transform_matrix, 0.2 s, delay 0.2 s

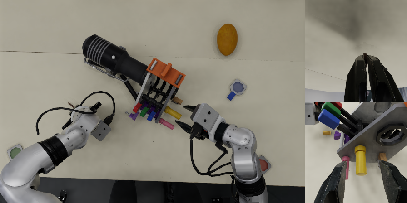R 289 -63 134, 43 76 -48, 87 -49 2, 38. L 309 237 38, 31 35 -88, -79 61 -4, 3. Camera 144 13 840, 25 1 -97, 3 -100 0
right matrix: 0.222 0.874 0.433 0.289 0.428 -0.487 0.762 -0.063 0.876 0.016 -0.482 0.134; gripper: 0.038
left matrix: -0.524 -0.793 0.311 0.309 -0.711 0.609 0.351 0.237 -0.468 -0.037 -0.883 0.038; gripper: 0.003

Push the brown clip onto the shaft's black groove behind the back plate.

right matrix: 0.222 0.873 0.433 0.289 0.428 -0.487 0.762 -0.063 0.876 0.016 -0.482 0.134; gripper: 0.037
left matrix: -0.450 -0.823 0.347 0.310 -0.865 0.498 0.059 0.235 -0.222 -0.273 -0.936 0.051; gripper: 0.000
